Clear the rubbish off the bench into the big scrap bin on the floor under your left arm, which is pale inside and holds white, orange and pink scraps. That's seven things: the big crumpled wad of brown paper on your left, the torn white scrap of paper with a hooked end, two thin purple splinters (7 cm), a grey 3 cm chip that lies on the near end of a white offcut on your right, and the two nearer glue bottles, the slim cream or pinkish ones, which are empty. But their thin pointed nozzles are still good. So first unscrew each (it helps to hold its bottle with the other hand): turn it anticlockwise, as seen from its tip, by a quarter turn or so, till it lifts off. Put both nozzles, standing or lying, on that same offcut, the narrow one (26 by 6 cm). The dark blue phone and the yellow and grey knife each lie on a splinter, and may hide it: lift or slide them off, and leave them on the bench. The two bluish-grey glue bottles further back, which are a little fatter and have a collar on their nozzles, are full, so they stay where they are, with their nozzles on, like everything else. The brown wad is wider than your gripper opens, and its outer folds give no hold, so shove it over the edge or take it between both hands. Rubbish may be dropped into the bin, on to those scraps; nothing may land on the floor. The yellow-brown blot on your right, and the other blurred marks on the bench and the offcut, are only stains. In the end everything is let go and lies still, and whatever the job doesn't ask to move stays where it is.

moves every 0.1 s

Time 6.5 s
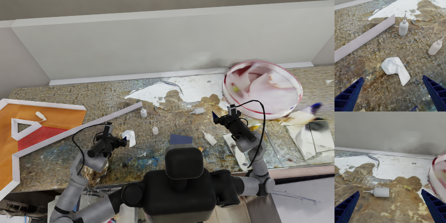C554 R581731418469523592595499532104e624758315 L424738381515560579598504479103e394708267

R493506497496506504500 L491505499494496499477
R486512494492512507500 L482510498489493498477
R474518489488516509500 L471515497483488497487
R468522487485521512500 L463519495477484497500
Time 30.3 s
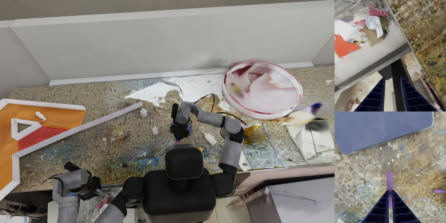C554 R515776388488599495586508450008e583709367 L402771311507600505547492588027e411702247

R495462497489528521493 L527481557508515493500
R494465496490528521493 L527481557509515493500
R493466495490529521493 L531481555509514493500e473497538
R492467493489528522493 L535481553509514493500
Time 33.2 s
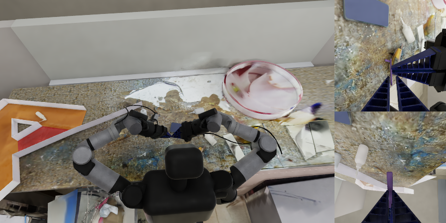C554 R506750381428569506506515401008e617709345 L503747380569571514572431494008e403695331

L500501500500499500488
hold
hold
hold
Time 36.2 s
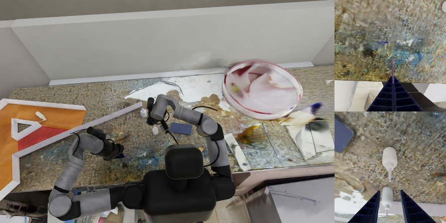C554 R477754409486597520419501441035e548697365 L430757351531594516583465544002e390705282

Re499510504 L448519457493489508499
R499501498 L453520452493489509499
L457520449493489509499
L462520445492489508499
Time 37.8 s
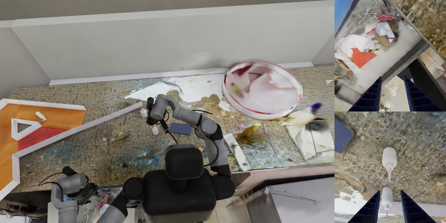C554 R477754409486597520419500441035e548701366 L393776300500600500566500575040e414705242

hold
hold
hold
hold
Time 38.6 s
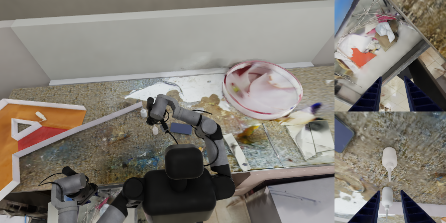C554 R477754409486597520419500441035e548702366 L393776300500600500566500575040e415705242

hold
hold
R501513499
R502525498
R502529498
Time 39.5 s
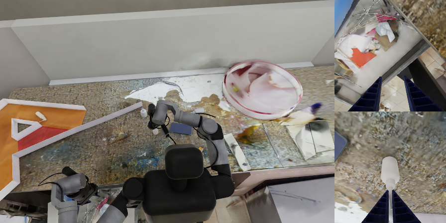C554 R478766409486597519419500441008e551707369 L393776300500600500566500575040e415705242

R500499501500500500493
R500499500500500500493
R500500499500500500493
hold
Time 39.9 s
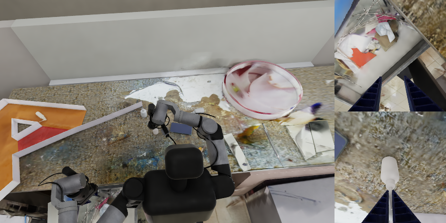C554 R478766409486597519419500441007e551707369 L393776300500600500566500575040e414705242

hold
hold
hold
R501486500501498501493 L507496512499498497527
R502472499501497501493 L514492525499496494527
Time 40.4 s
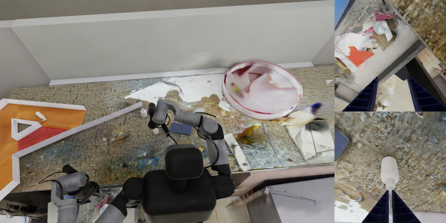C554 R478762408486597520420500440007e553706369 L395775303503600500564498577058e411704246

R508464494505487506493 L522487539499494491514
R513465489509477510493 L527483548498492489500e471479543
R517471486510474510493 L528482553498492488500e472481548
R515474483509474510493 L528483553498491488500
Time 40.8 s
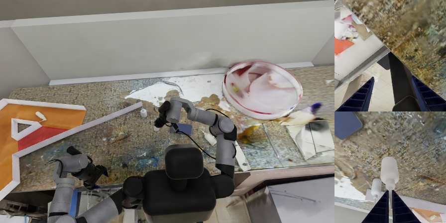C554 R484748404467591524443501418007e571704369 L407768323521598498553490584066e400698263

R517477484509475510493e549518497 L531483552499491488500
R518480484510475510493e546522495 L535482551499491488500
R520484483509475511493 L539482547499491488500
R521487483509475511493 L542483545499492487500
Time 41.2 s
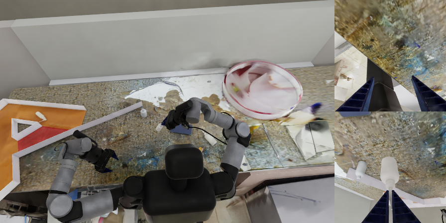C554 R491740397445582519479508403007e591712365 L423761344538592500538484591066e393697280

R523492482509476510493 L546484541499492487500
R525495481509476510493 L548484539499491487500
R526497481509476511493 L551483535499491487500e494508529
R527499481508476511493 L553483533499491488500e496507528
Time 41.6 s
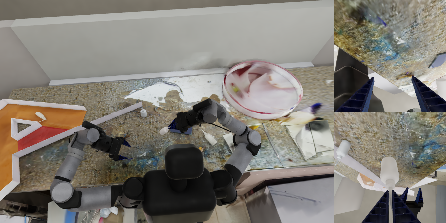C554 R502738388429570505515522404007e605721359 L444754360555583505520480596066e390700294

R523500484507480509493 L556484529499492488500
R520500489505484507493 L557485526499493487500
R511500495503492504493 L558486524499493487500
R503500501 L558486524498492488500
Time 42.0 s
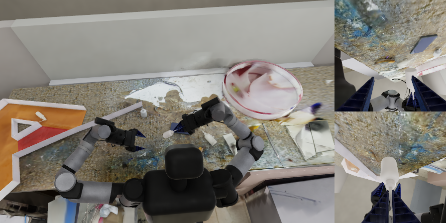C554 R508738384424564496531530410007e610727355 L467749372569572512503480598066e390701304

L558485523498492488500
L558485523499492488500
L547488518499494490500
L536491513500497493500
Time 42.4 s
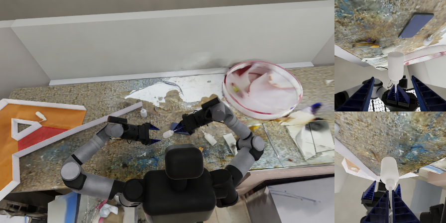C554 R508738384423564496530531410007e610727355 L488743381577560519489483598066e392701315

L519494506500498496500
L506497499
L501498499
hold
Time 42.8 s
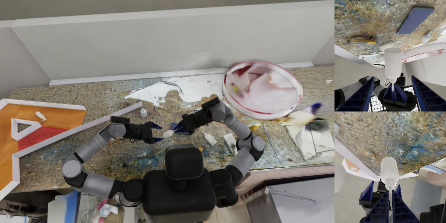C554 R508738384423564496530531410007e610728355 L491742382579559520487483598066e393701318

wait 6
L511509503
L522517506
L526522505
L526521506
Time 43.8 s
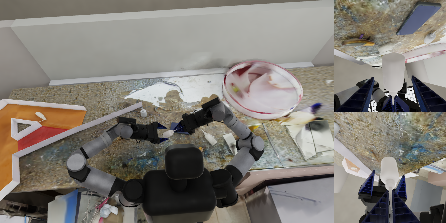C554 R508738384423564496530531410007e610728355 L500749385579558520487483598066e396702324

L515512503500501500460
L503504500500501500460
L498501501500499500460
L499502500500500501467
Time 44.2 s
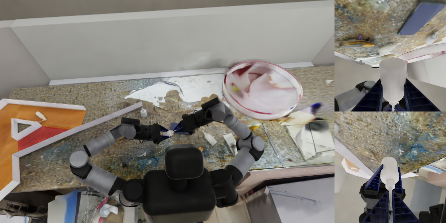C554 R508738384423564496531531410007e610728355 L503750385579558520488483598033e397703327

L499502500500500501468
L499502500499500500468
hold
hold
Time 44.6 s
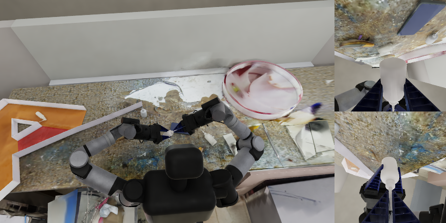C554 R508738384423564496531531410007e609728355 L503750385579558520488483598033e397703327

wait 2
R501500500505493499493
R501500500510486499493
R500499500516479498493
R500499500521473498493
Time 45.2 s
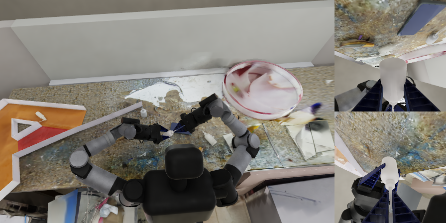C554 R508738384426567490552546428007e604727360 L503750385579558520488483598033e397703327

R500499500524469497493
R500499501525467497493
R500499501525467497493
R500499500525467497493
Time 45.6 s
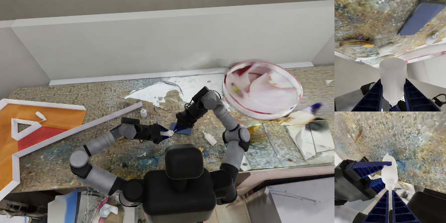C554 R508738384436575482577562484007e592723366 L503750385579558520488483598033e397703327

R501499500525467497493e481475506
R500500500526467496493e485473503
R500500500526467496493
R500500500526467496493
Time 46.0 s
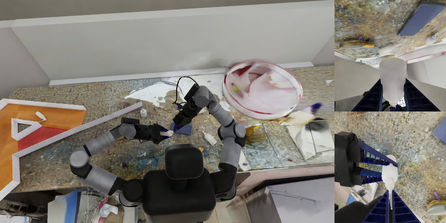C554 R508738384448584485571552547007e585714368 L502751385579558520488483598033e397703327

R501500499524469497493
R500500499523470497493e498482497
R500501499518477497493e503481495
R501501499514483498493
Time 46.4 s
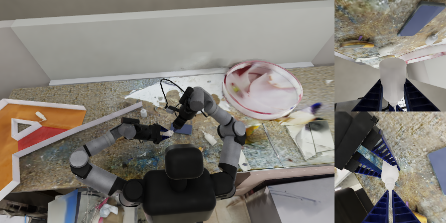C554 R508738383456589492546530583007e583708368 L502751385579558520488483598033e397703327

R504497499508491499493
R507492499502498499493
R511487499e510480491
R513484499e513477489
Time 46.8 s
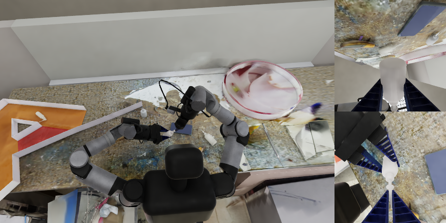C554 R511734383456590494542526587007e585704366 L502751385579559519488484598033e397703327

R512486499
R509489498
R505494498
R501497498e503493496
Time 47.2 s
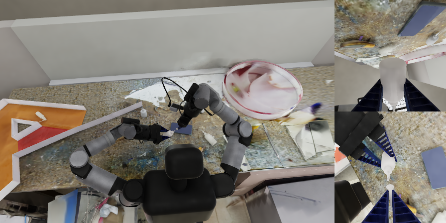C554 R514730383457590494543526587007e587700364 L502751385579559519488484598033e397703327

R501500497e503494496
hold
R500500498
R499500498
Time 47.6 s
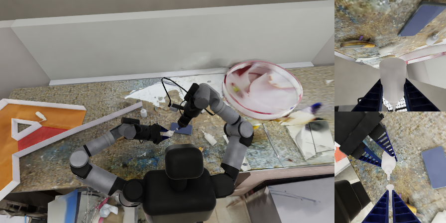C554 R514730383457590494543526587007e588699363 L502751385579559519488484598033e397703327

hold
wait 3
R515507501497508498493 L486502494500501503490
R531514502494517497493 L472504488501503506490
R548522505491526495493 L456506481501505509490
